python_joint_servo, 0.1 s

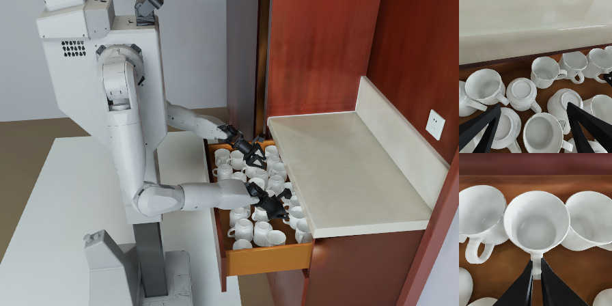R joints -4 -21 25 79 -36 -26 -20, 609 -219 76, 72 0 -69, 0 -100 0, 9. L joints 2 22 -36 -97 38 30 -23, 557 37 184, 75 -27 -61, -27 -96 10, 80. Torso joints -42. Base. Camera 200 -1549 1342, 10 82 -56, 99 -12 0
right.servo_j([-0.065, -0.372, 0.429, 1.373, -0.623, -0.452, -0.344])
right.gripper.move(0.009)
left.servo_j([0.044, 0.378, -0.625, -1.702, 0.667, 0.522, -0.401])
left.gripper.move(0.080)
torso.move(-0.042)
base.move(0.000, 0.000, 0.000)

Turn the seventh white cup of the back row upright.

right.servo_j([-0.083, -0.367, 0.433, 1.351, -0.627, -0.465, -0.342])
right.gripper.move(0.000)
left.gripper.move(0.081)
